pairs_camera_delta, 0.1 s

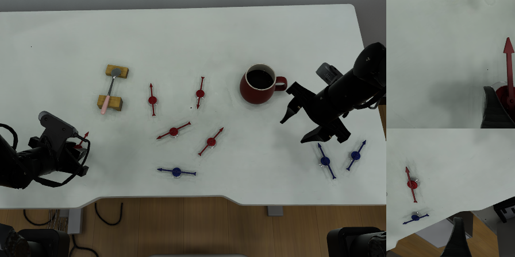R 216 -2 730, -35 43 83, 71 70 -6, 52. L -277 51 833, 25 -13 96, 87 47 -17, 24. Camera 855, -1 -35 -94

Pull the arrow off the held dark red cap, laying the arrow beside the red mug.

R: rotation rx=-0.1 ry=+0.0 rz=+0.0 grip=-1 | L: position x=+35 y=+3 z=-15 rotation rx=-2.1 ry=+3.0 rz=+4.6 grip=-12
